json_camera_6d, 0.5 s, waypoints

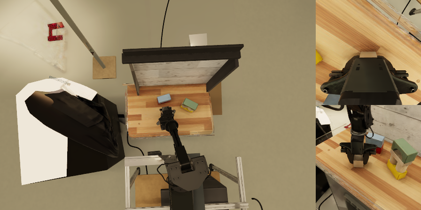R 36 61 885, 0 18 98, -79 60 -10, 29. Camera 910, 0 -16 -99
{"arm": {"position": [0.036, 0.061, 0.885], "rotation": [0.608, 0.781, -0.141, -0.794, 0.599, -0.105], "gripper": 0.029}}

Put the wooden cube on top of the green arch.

{"arm": {"position": [0.034, 0.054, 0.862], "rotation": [0.608, 0.787, -0.105, -0.794, 0.601, -0.087], "gripper": 0.018}}
